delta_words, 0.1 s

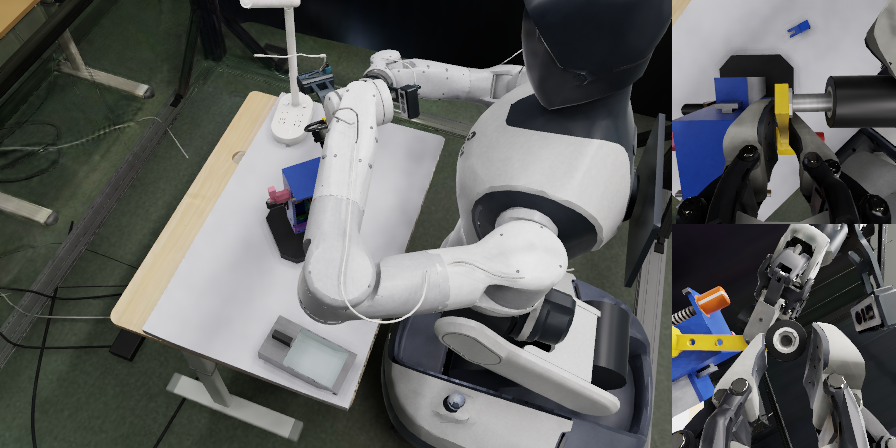R 33 905 856, -37 -36 -86, -17 -88 44, 28. L -13 928 810, -21 85 49, 92 1 39, 7. Camera 1244, 0 84 54, 100 0 0

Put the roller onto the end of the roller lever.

R left 9 near 4 close 4 L tipaway 0 close 7
